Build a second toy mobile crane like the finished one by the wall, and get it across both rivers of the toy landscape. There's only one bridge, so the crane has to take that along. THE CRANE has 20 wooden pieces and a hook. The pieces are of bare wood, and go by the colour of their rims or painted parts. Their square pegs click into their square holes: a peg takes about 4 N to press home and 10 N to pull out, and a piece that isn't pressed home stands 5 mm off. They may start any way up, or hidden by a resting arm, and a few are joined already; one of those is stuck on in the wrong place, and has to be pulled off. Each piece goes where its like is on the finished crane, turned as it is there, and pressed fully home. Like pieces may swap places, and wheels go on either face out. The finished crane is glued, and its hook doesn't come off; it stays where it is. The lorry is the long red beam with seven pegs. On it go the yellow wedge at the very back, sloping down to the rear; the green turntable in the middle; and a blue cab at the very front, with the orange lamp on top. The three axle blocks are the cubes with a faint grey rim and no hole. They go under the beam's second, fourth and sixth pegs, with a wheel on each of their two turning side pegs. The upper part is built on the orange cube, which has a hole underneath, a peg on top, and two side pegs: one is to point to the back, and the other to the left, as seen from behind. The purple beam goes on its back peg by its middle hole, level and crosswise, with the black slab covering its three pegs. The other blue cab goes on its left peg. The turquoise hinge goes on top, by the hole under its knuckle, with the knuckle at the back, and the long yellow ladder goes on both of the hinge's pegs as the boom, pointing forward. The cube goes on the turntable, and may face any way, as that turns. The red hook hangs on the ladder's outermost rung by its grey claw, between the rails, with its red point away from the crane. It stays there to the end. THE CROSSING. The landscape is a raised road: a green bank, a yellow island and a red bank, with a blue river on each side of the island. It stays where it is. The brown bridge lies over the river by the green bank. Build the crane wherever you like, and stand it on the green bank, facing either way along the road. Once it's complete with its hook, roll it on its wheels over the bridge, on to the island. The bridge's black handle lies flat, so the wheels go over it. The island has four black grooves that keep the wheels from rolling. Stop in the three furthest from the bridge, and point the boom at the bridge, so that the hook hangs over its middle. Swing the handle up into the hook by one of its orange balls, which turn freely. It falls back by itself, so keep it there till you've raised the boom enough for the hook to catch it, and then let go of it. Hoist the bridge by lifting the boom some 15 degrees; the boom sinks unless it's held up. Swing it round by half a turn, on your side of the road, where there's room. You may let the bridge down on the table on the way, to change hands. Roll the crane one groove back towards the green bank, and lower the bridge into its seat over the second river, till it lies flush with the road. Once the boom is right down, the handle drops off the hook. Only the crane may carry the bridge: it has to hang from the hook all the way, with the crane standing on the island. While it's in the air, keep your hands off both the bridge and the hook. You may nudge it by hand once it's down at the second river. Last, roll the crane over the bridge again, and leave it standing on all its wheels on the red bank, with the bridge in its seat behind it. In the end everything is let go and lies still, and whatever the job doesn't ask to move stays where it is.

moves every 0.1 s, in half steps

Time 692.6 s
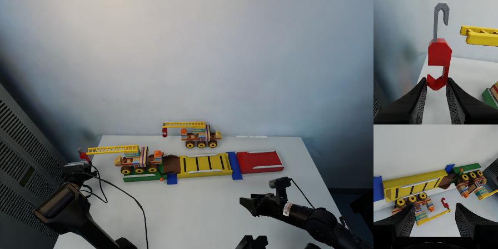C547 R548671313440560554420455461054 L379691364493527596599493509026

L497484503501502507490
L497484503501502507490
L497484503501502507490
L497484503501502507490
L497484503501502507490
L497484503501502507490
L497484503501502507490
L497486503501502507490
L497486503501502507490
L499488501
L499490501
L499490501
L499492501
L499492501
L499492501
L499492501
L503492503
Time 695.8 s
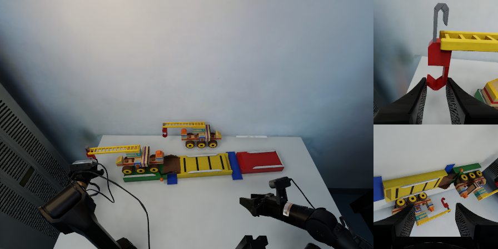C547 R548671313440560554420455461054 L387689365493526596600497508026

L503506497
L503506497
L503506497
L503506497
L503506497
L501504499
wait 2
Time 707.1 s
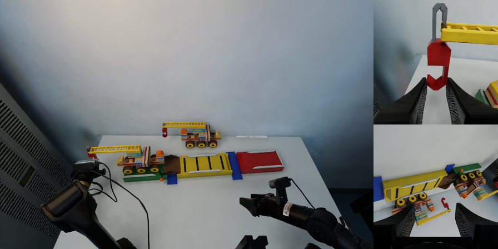C547 R548671313440560554420455461054 L387691366490527596599497511026

L507498499
L508498500
L508496500
L511496500
L511496500
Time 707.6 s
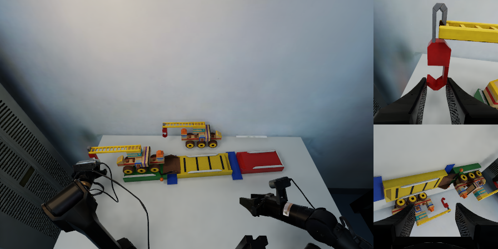C547 R548671313440560554420455461054 L388692366490527596599496512026

L511494500
L511492500
L510492501
L510494501
L510494501
L510494501
L510494501
L510494501
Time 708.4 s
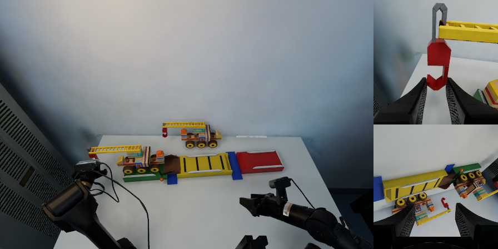C547 R548671313440560554420455461054 L388692366489527596599496512026

L508494503
L508496503
L507498501
L504500501
hold
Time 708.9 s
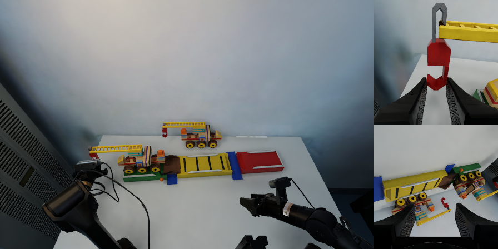C547 R548671313440560554420455461054 L389691366490527596599497512026

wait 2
L500498500
L499496501
L497494500
L496494501
L496494501
L496494501
L496494501
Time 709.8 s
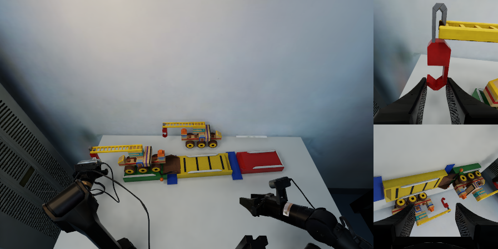C547 R548671313440560554420455461054 L390691366490527596599497511026

L493492501
L493492501
L493494501
L493492501
L493492501
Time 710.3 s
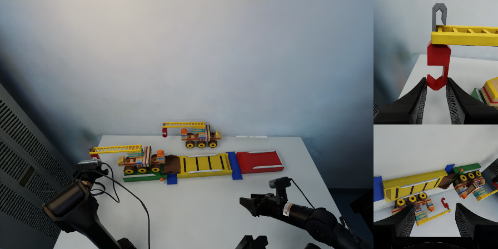C547 R548671313440560554420455461054 L390691366491527596599498510026

L490492501
L490494501
L490494501
L490494501
L490494501
L490494501
L490494501
L492494500
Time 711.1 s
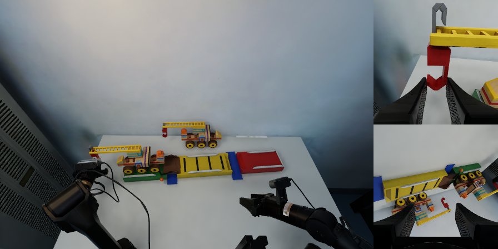C547 R548671313440560554420455461054 L390691366491527596599498510026

L494498500
hold
L497498500
L497498500
L496498499
L496498499
L496498499
L496498499
L496498499
L496502499
L496506499
L496510499501498501490
L497514500
L499518499
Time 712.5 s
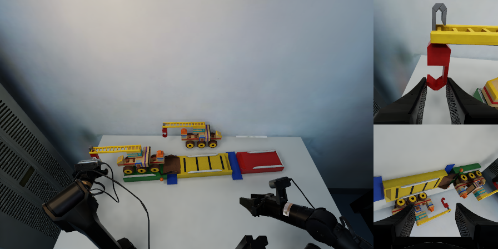C547 R548671313440560554420455461054 L389691367490527596599500510026

L499520496
L501520496
L501518496
L501514496
L500510497
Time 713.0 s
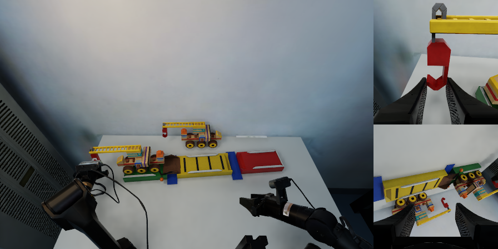C547 R548671313440560554420455461054 L389693366490526596600501510026

L500508497
L501508496
L501508496
L500508497
L500508497
L501506496
L501506496
L500506497
L500506497
L501506496
L500506497
L500506497
L500506497
L500506497
L501506496
L501506496
L500504497
hold
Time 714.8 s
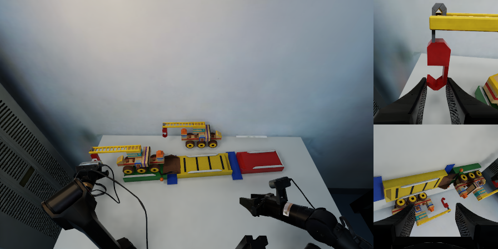C547 R548671313440560554420455461054 L389694366490526596599499510026

hold
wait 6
L500502500500500500523
L500502500500502500523
L500500500500502500518
hold
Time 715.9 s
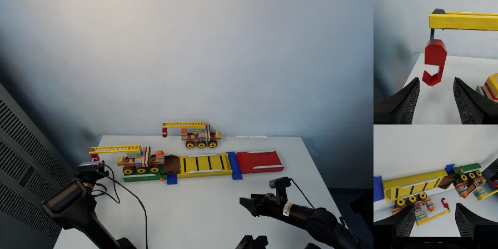C547 R548671313440560554420455461054 L390694366490526596599499510047

hold
L499500499
L500498489
L500496480
L503492469
L506488466
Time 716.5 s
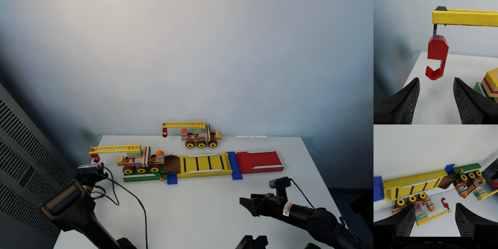C547 R548671313440560554420455461054 L389694363490526596599498510047

L507486467
L507486473
L506488477
L504490484
L503492486
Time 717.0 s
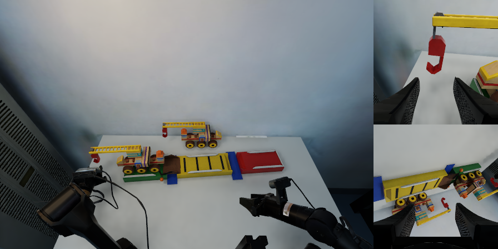C547 R548671313440560554420455461054 L390693358491526596599498510047

L504492484
L504490482
L504490484
L503492489
L503494494
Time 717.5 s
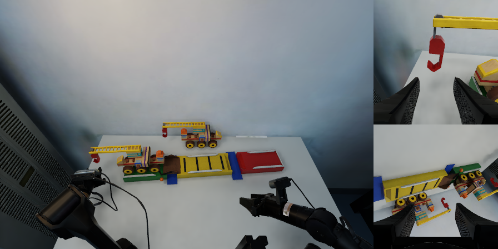C547 R548671313440560554420455461054 L390692356491526596599498510047

L503496497
L503496497
L503496497
L503496497
L503496497
L503496497
L501496499
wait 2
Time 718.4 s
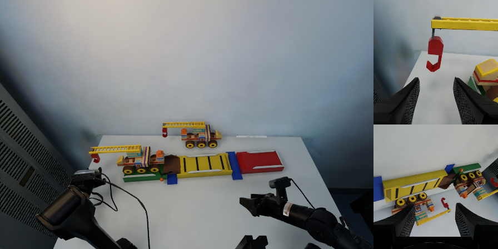C547 R548671313440560554420455461054 L391692356491526596600499510047

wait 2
R509488517501504496500 L499476501504498507495
R518474535504510493500 L497454503507500513495
R541448569507518482500 L499406504514500528500
R560432593510524473500 L499370504521500538500
R572432595510524467500 L517360517526500540500
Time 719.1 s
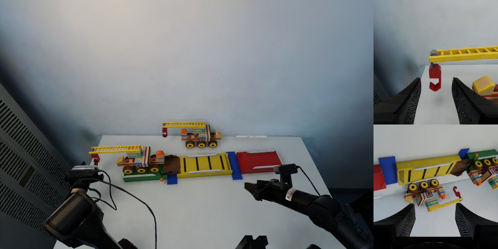C547 R554661325452561563412464469054 L392675356488515598599513510043

R575442586508524469500 L531364528528502534500
R554468554503516477500 L564390555533504518500
R530488527500508486500 L586412575534504506500
R514502508497502492500 L603434578531502494500
R507504504 L612450569528500486500
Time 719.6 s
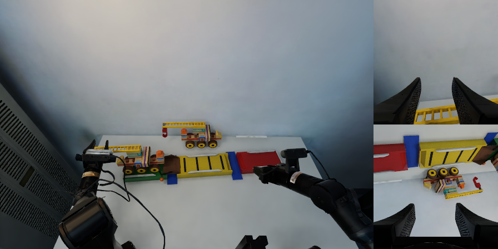C547 R562655334465564568406474476054 L407656367493492599598520508043

R504502501 L613470551520498480500
R504502501 L615480538515498476500
R503502503 L612496521507498473500
L612508510501498473500
L612526495493498473500
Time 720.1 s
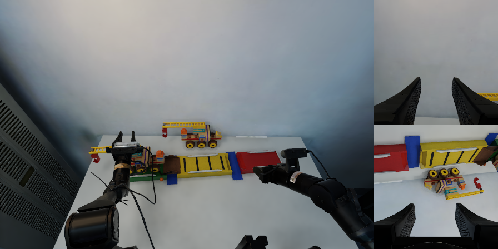C547 R563655334465564568406475476054 L436651375494482598600501507043

L610538486487498473500
L607554471479500473500
L605566460474500475500
L589590459465500485500
L575608462460500494500
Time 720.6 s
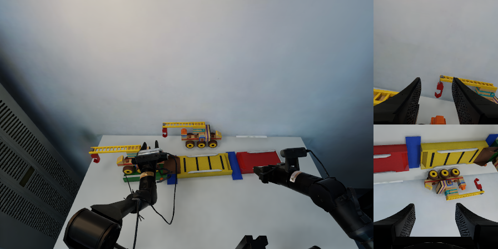C547 R563655334466565568406475476054 L459662368493496600599485506043

L548636477453500510500
L527660490451500521500
L513644496456502524500
L506616494465502521500
L506568494479502513500
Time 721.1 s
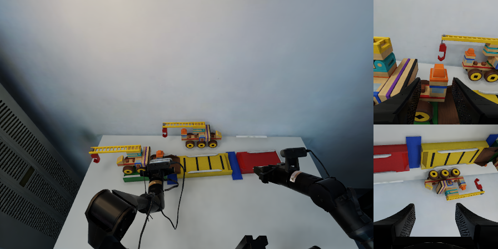C547 R563655334466565568406476476054 L463686366492521597600497509043

L506538497487502507500
L506522497493502504500
L506518497493502504500
L506518497494502503500
L506516497494502503500
L506516497494502503500
L503516497494500503500
L503516497494500503500
L506516497494502503500
L506514497494502503500
L506514497494502503500
L504516499494502503500
L506514497494502503500
L503514497494500503500
L504516499494502503500
L506516497494502503500
L506514497494502503500
L504514499494502503500
L504516499494502503500
L504514499494500503500
L506516497494502503500
L506514497494502503500
L506514497494502503500
L504516499494502503500
L504516504494502503500
L504518510494502503500
L504520521494504503500
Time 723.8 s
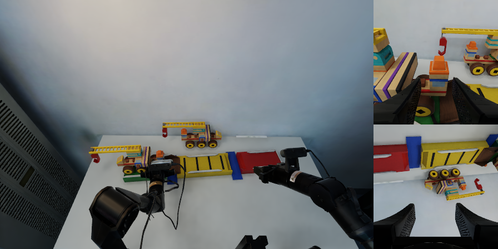C547 R563655334466565568406476476054 L463689366491523597600500509043

L504520533
L506516531
L509514528
L507514524
L507514524
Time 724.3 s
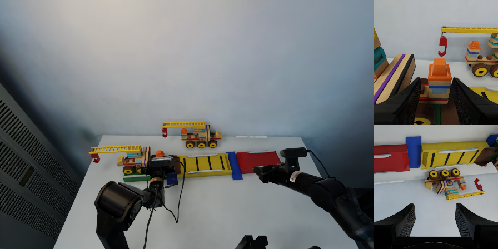C547 R563655334466565568406476476054 L462690370492524597600501508043

L506514523
L507512518
L506512517
L506512520
L504512516
